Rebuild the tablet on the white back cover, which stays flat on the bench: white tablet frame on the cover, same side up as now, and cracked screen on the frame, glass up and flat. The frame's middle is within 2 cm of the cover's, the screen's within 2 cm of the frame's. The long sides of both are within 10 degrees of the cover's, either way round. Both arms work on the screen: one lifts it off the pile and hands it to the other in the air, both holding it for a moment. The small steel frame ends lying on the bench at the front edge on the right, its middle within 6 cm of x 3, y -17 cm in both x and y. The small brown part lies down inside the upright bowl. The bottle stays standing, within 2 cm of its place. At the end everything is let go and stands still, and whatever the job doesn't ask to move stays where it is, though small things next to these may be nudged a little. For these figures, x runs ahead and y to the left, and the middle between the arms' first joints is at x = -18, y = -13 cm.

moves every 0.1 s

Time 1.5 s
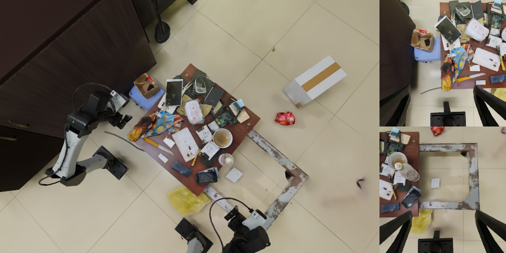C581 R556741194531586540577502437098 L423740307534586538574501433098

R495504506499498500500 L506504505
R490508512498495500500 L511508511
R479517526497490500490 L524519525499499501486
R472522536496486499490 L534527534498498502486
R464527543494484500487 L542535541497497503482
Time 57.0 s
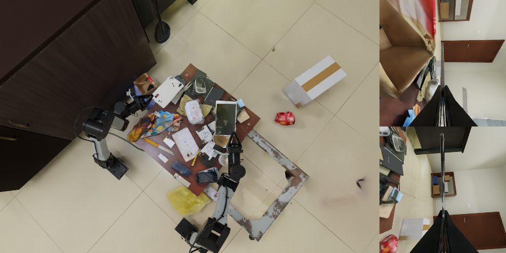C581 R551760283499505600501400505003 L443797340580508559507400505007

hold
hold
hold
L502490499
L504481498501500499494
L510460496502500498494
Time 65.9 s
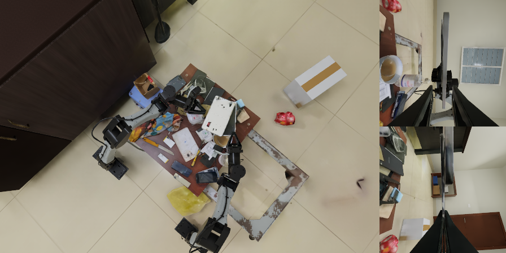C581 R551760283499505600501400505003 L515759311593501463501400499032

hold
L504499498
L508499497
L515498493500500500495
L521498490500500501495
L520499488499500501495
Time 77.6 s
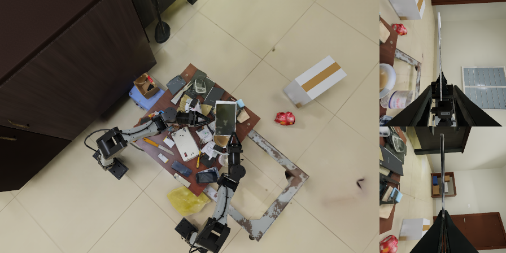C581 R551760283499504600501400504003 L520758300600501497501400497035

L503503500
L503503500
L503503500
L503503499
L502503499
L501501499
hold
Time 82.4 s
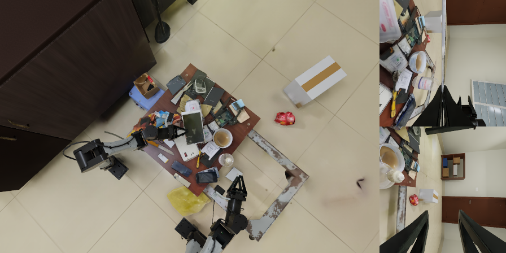C581 R554748231522522595506402521047 L492775286596519520519402503003

R504514491496502501500 L461545461497475514498
R502516497497501502500 L468550466496474514498
R501517498497501502500 L470555475495473513498
R501517498497501503500 L475554491496477509498
R502515498497501502500 L479556500497482506498
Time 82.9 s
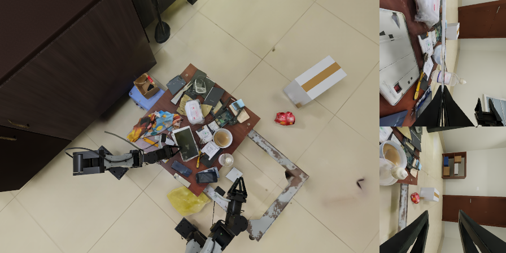C581 R555750229523523594506403523047 L485791268587531537530405509003

R502510498 L482549506498487506498
R502507499 L483541506498491506498
R501505500 L487524503498495503498
R501504500 L488517502498496503498
R501503500 L488514501498497504498
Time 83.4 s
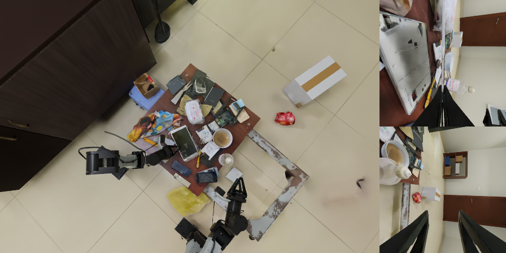C581 R555751229523524594507403524047 L483799269583533544531406512003

R501502500 L489513500498498503498
R500502500 L489512500498498503498
L489513500498499503498
L492510500498499503498
L495506500
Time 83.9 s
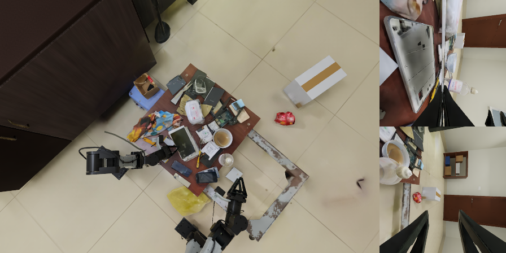C581 R555752229524525594507403524047 L481802269582535545533406513003

L498502500
L498502500
hold
hold
hold
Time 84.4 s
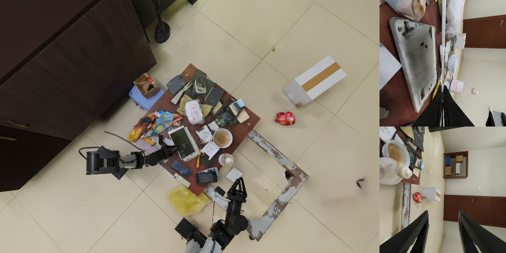C581 R555752229524525594507403524047 L480803269582536545534407514003

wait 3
L502502499
L503505499
L505511499
L507516498
L508517498
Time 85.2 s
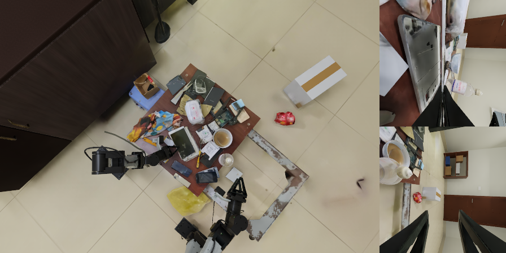C581 R555752229524525594507403524047 L480807268581537545535407514003

L510513499
L511506501
L510505500
L508505500
L506504499
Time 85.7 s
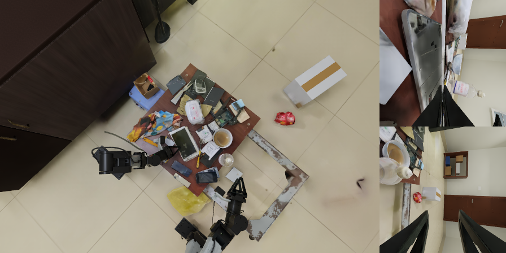C581 R555752229524525594507403524047 L482809269581536546533407514003

L506502499499501500514
L506501499499501501511
L507500499497501504517
L509496500496501506509
L513486500494501505510
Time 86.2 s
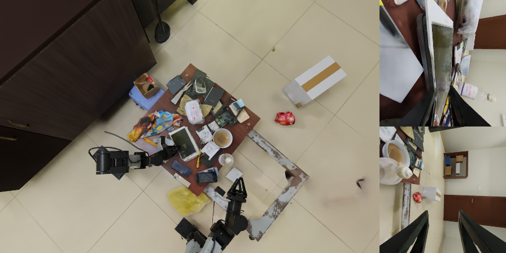C581 R555752229524525594507403524047 L481812269576546545544411516024

L513487499492501506506
L513489499491501507507
L513491500490501508500
L512492500490501508500
L511493499491501507500
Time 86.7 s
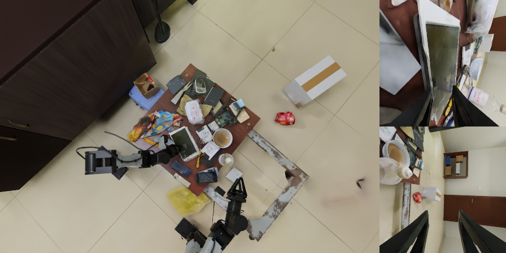C581 R555752229524525594507403524047 L482811269566563541559423524032

L508493498493501502500
L504493496495501498500
L495493493497501497500
L486493490497500498500
L480492488
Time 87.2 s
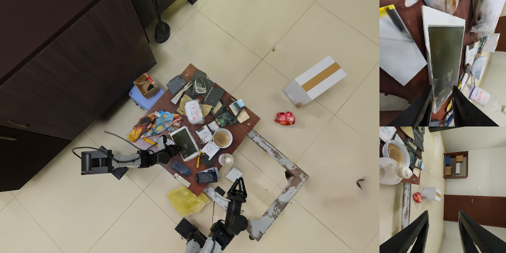C581 R555752229524525594507403524047 L479810267565566538561426527032

L481490488
L485485492
L489481495
L488467497500500497500
L484456497501502495500
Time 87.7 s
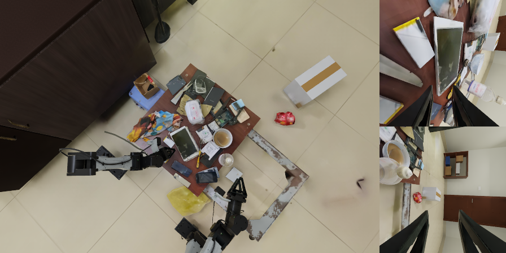C581 R555752229524525594507403524047 L472803264564567537562426527032

L476446506503510488500
L467446514505517483500
L459454519507525483500
L460458515508531483500
L472468503508532487500
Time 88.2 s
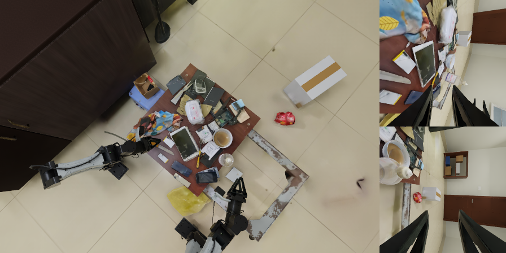C581 R555752229524525594507403524047 L455781276582547532544411517032

L483475490507531489500
L495487482504526493500
L500495482502519496500
L502499484501513498500
L501501490501508500500
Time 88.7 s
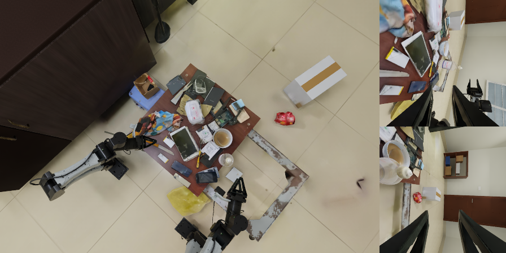C581 R555752229524525594507403524047 L452777275591539516539408504032

L500501495501505500500
L500501497501503500500
hold
hold
hold
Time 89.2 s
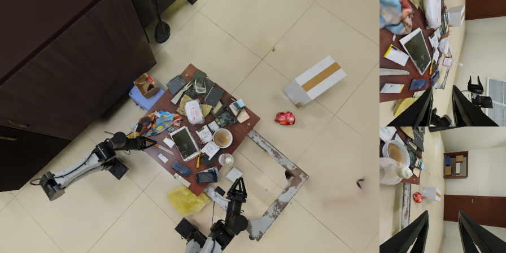C581 R555752229524525594507403524047 L453777273591539513539408502032

hold
hold
hold
hold
hold
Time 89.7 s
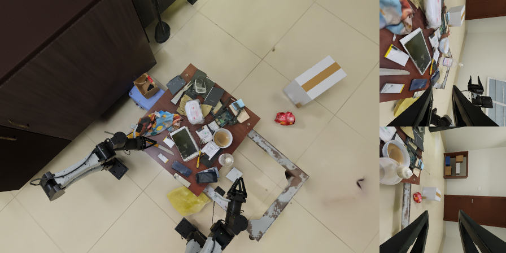C581 R555752229524525594507403524047 L453777273591539513539408502032

hold
hold
hold
hold
hold
